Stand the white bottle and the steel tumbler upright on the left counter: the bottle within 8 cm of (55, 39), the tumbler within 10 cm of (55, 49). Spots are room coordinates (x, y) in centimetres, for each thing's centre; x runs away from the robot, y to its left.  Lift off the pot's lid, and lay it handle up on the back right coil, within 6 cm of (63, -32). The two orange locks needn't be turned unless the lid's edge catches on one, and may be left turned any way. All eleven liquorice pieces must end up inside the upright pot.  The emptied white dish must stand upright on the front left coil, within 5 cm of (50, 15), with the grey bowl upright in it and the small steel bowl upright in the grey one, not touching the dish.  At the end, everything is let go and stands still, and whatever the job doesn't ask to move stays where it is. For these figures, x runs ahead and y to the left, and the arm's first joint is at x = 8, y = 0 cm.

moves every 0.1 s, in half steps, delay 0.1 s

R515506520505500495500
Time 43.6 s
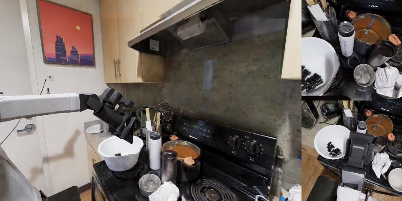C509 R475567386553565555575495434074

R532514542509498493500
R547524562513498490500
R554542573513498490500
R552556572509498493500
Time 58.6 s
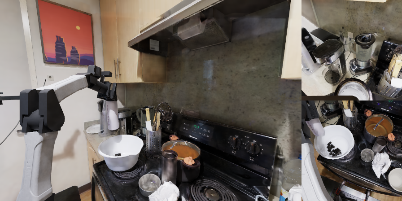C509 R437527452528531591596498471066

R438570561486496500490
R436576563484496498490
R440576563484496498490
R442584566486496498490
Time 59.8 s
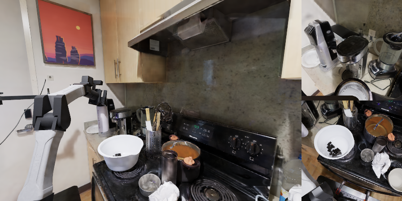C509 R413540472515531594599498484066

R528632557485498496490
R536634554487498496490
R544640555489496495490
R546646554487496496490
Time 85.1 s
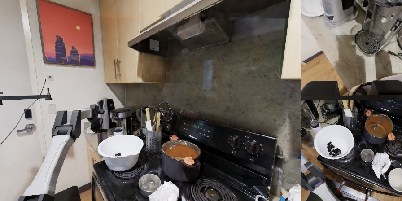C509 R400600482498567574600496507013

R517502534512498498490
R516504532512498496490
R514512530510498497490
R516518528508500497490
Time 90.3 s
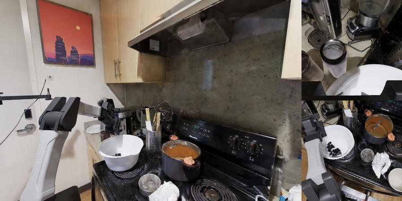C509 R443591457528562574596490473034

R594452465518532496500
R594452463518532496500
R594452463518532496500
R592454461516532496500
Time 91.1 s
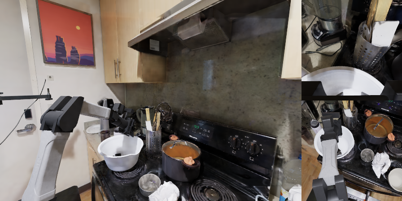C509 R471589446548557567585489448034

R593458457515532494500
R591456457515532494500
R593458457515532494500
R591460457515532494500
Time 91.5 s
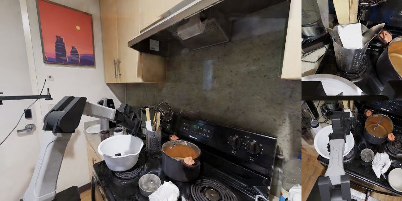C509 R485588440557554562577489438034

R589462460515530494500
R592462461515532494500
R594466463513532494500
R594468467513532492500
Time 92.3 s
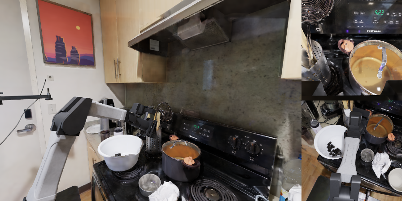C509 R511584428573548548558492419034

R588488468509528495500
R579484475509526495500
R568484479510524497500
R552484485510520497500
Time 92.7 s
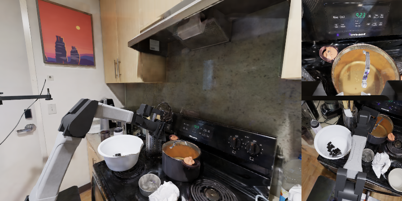C509 R523584423579546541549492413034

R545488486508518497500
R538492485506516497500
R539492487506514497500
R539492487506514499500
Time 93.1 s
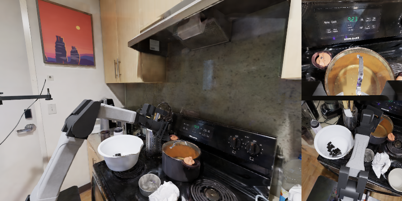C509 R528583421581544538545494411034

R537490487506514497500
R537490487506514497500
R532494486504514499500
R531494490504514499500
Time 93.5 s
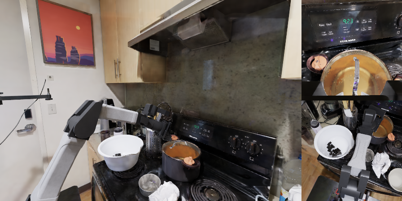C509 R531583420583543536543494410034

R525494489504512499500
R519498489502510500500
R515500490502510502500
R515500490502510502500
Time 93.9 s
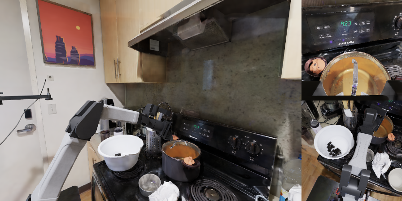C509 R533582420583542535541495409034

R515500490502510502500
R511500488500508502500
R507504489
R501506494
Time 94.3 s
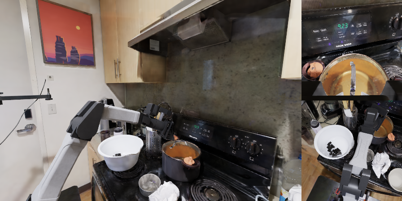C509 R535581419585541533538496408034

R498508498
R496506501
R496504501
hold
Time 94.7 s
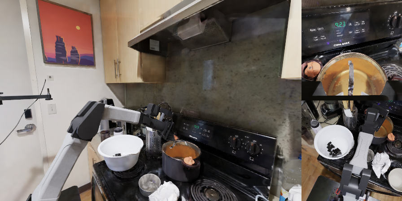C509 R535582418585543532537496407034

hold
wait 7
R515508508
R532518514
R551532521
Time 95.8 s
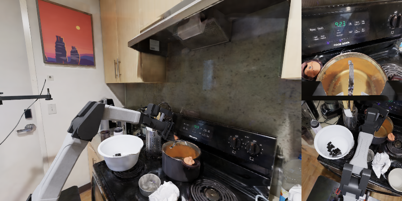C509 R535582419585543532537496407034

R559540518
R548534510
R539528505
R531520508
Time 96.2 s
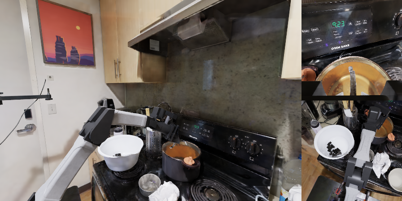C509 R544588422585542530535496406034

R530516512
R525520509
R516520502496496503500
R514522498496496503500
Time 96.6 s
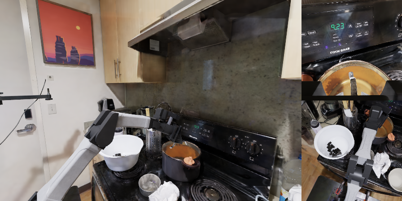C509 R548589424586541531535497406034

R514520498496496503500
R516520500496496503500
R518520502496496503500
R518522502496496503500
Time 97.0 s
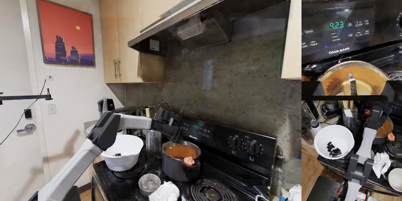C509 R550591425586541530535497406034

R514520498496494503500
R508518497496494503500
R503514495496496503500
R503512495496496503500
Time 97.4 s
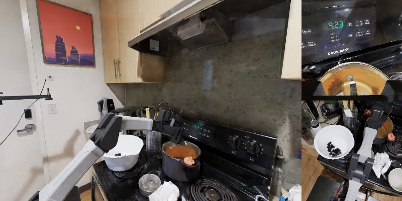C509 R551592425586541530535496406034

R504512497496496503500
R504512497496496503500
R502512498
R501510496
R500506498
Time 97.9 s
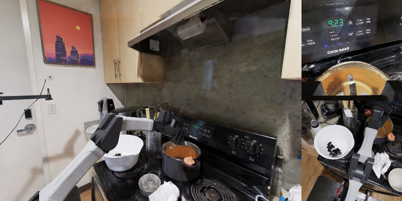C509 R552593425585542531536496407034

hold
hold
hold
R500500500500500500465
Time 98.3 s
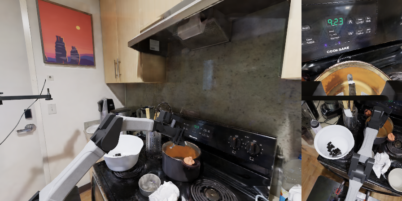C509 R552593425585542531536495407034

R500500500500500500465
R500502500500500500480
R500502500500500500490
R500500500500500500490
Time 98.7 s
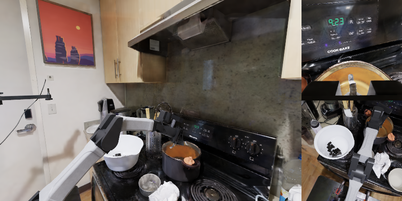C509 R552593425585542532537496407010

R500502500500500500490
R502492498506500501490
R504484497514500502490
R508476497521500503490
R509466495527500502490
R509458495531502502490
R511450492533502502490
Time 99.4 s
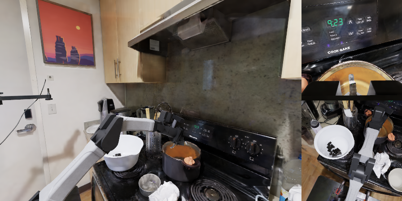C509 R552593425584543534538501407010

R512434496532502500490
R510420503532504498490
R509404509532504498490
R508388515534504497490
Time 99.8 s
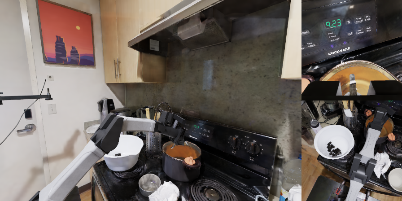C509 R552593426582543537538507408010

R504370512532504496490
R504354512527504490490
R501344510524504485490
R505352509524504481490
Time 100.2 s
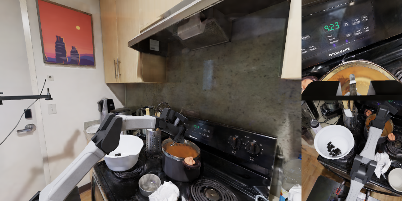C509 R551590425579548538536514408010

R507344507521504477490
R513348508523504473490
R518346512524504470490
R522350513526504468490
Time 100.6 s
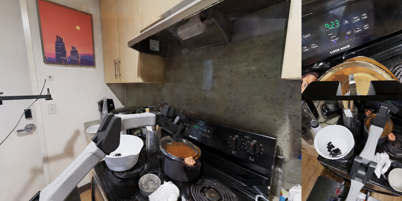C509 R549589424576553537536514408010

R522350515526504466490
R524350517528504466490
R524350517528504466490
R524352515528504466490
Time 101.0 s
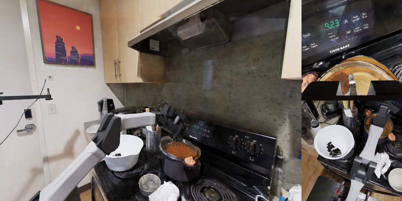C509 R549588424576553537536514408010

R522362515524504468490
R520378511522504471490
R513398508519502475490
R509426509514502482490
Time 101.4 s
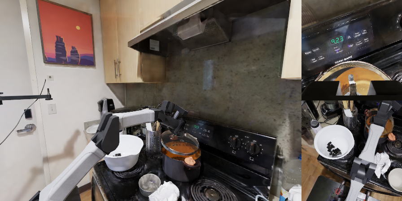C509 R551577425581544539535517408010

R505462509509500489490
R505502507
R503532506
R500542502495498507490
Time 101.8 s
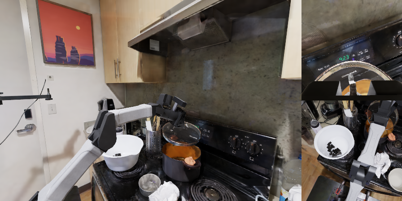C509 R552565425585533541536520409010

R501540504495498507490
R509532477495498507490
R517522449493496505490
R524514426493494505490
R529488403492494501490
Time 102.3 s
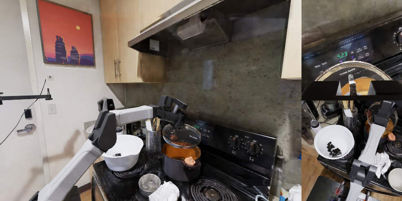C509 R553571423583537541537518409010

R530448397497494494490
R527426401501492490490
R519420415502488488490
R512434426503484490490
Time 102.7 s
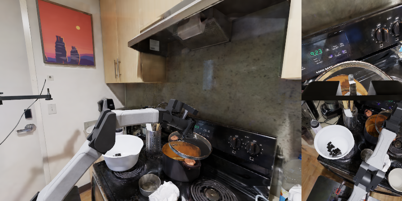C509 R560573406583541537534515407010

R513458430501482492490
R515478429499482496490
R516490427498484498490
R518494423496484499490
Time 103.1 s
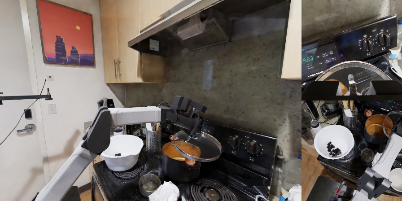C509 R564567393583538540538514408010

R518492421495484497490
R514490425495484497490
R514496425495484497490
R514500427497482496490
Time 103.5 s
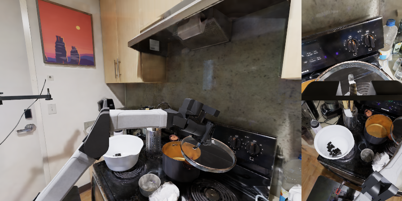C509 R570569379583539540539511409010

R515506431498482498490
R517518433496482499490
R521528435496482499490
R524540438496482501490
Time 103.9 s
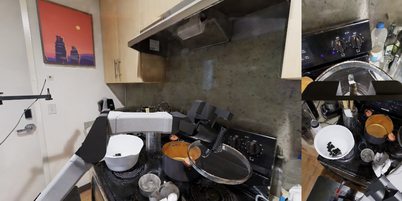C509 R574568365582538542542509410010

R529562446494482501490
R534582453494482503490
R535598461494482503490
R533610475495482505490
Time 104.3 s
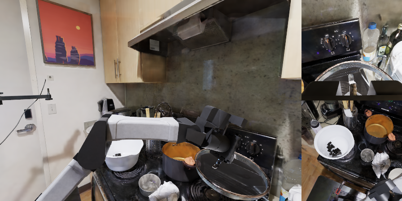C509 R577572354582538543545505411010

R528614486494482503490
R527612494496484501490
R521618509496484501490
R517630518494484503490
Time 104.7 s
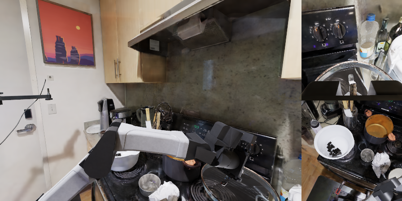C509 R582583350581539545548502412010

R513640522495486507490
R502638542493486509490
R492632560493486509490
R484618575493486507490
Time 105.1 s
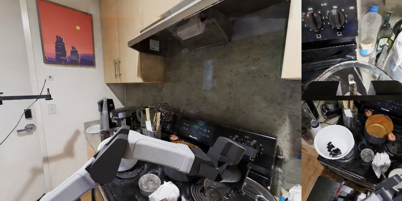C509 R584596351580539545550499413010

R487590566495488505490
R486578558497490505490
R488572542497494505490
R488574530497498505490
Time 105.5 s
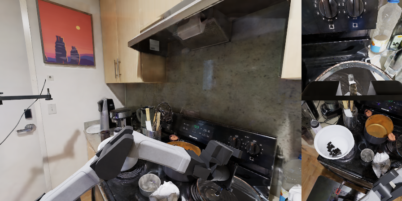C509 R582602363577540550555498416010

R487576522495500507490
R489570512497500508490
R491566505497500508490
R489564510499498508490
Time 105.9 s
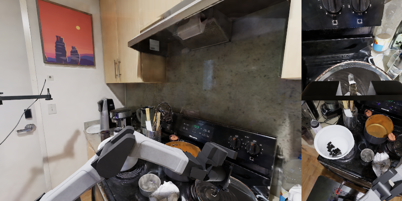C509 R581606365578540548554496416010

R485570512499498508490
R482576515499498510490
R482576517499496510490
R482570517499496510490
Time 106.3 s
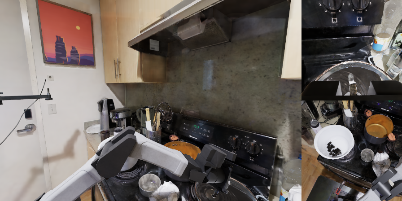C509 R581608365578540548554495416010

R488562516499496508490
R487560512499498508490
R489560510499498510490
R487560508499498510490
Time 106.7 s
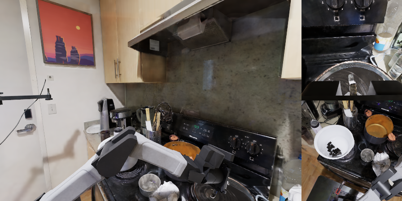C509 R580609366578539548554495416010

R487560508500498512490
R487560508500498512490
R487558506500498512490
R487550506499498510490
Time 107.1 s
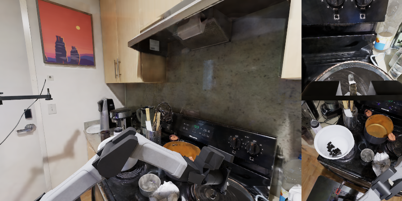C509 R580611366578540548554495416010

R488532504499498508490
R496508503
R500492502
R500490502
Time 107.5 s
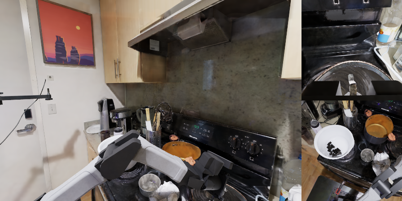C509 R578618367576543548555497416010

R500500502
R500510502
R500510502500498500518
R500508502500498500518
R500508502500498500517
R490522499499498508500
R483534496498500514500
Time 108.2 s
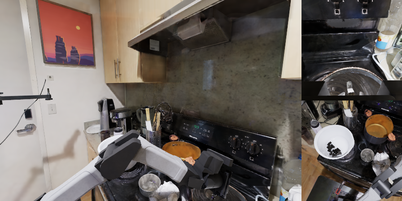C509 R581614368579537549554494416028

R479540497496500517500
R479540495496500517500
R475518491496500517500
R468494488496500517500
R453466478498500514500
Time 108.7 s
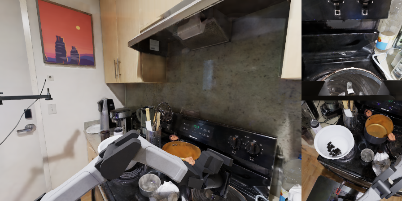C509 R581614368578538549555495416028

R439434466497500510500
R422418460499494510537
R416418459501488510537
R419442452500486512524
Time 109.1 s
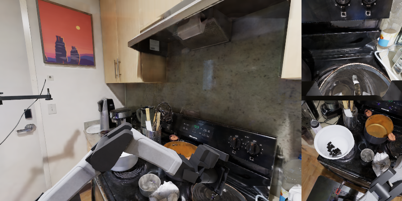C509 R573607367576541551557497418052

R405476456499480520500
R391502468496476527500
R382514482496472531500
R381508500496470531500
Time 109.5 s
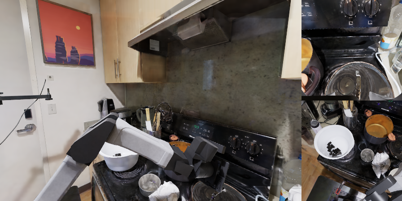C509 R563598362570542558564500423066

R383500514498470527500
R385496518497472525500
R385496530497472525500
R388498537497474525500
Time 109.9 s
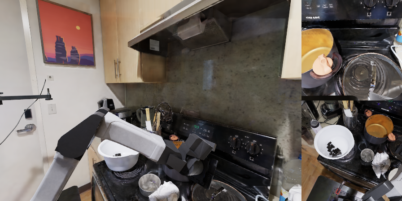C509 R550596364557548566573507432066

R387502548497474525500
R388504553498474527500
R390504553498476527500
R396502548495478525500
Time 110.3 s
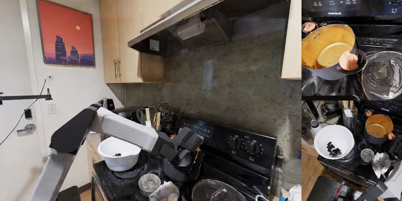C509 R539594374545551573580512442066

R398502548495478525500
R398500550495478523500
R401500548495480523500
R403498547497480521500
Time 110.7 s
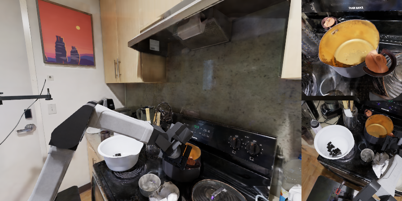C509 R527593384532555577585519451066

R406494549497480521500
R409492547497482521500
R412492548497484521500
R414488550497484521500
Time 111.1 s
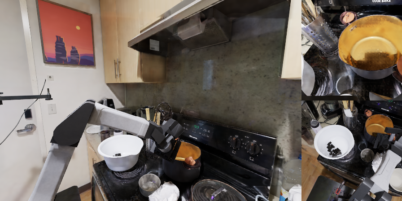C509 R516594395519557580589524461066

R420484549496484519500
R422482551496484519500
R424484553498486518500
R424492551497486521500
